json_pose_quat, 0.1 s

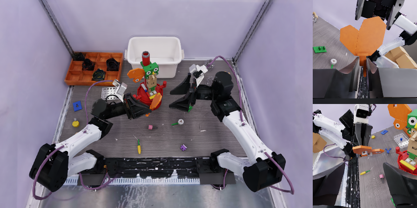R 213 -67 343, 10 99 -1, 93 -10 -35, 86. L 197 38 279, 21 -96 17, -81 -7 58, 14. Camera -171 7 968, 49 -1 -87, -1 -100 0
{"right": {"position": [0.213, -0.067, 0.343], "rotation": [0.556, -0.605, -0.376, -0.428], "gripper": 0.086}, "left": {"position": [0.197, 0.038, 0.279], "rotation": [0.641, 0.601, -0.231, 0.418], "gripper": 0.014}}

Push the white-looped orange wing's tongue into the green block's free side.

{"right": {"gripper": 0.085}, "left": {"gripper": 0.000}}
